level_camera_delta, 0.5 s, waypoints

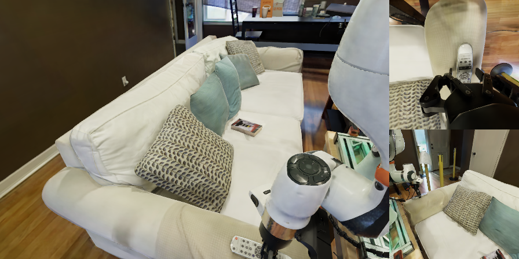R 164 611 262, -6 100 3, -40 0 -92, 71. Camera 961, -2 58 82, 100 4 0

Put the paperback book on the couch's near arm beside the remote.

R484417541499504500501
